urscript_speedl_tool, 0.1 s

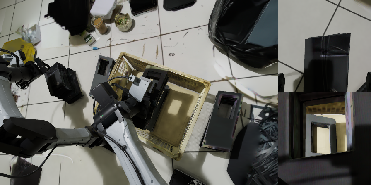R -149 571 125, 23 87 43, 90 -2 -45, 80. L -643 520 268, -24 88 42, 87 1 49, 97. Camera 756, -28 93 25, 96 29 0

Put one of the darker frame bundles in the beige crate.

speedl(in_tool([-0.056, -0.025, 0.097, 0.04, 0.01, 0.02]), a=5) # right
rq_move(152) # right
speedl(in_tool([-0.045, 0.010, 0.082, -0.01, 0.06, 0.01]), a=5) # left
rq_move(0) # left
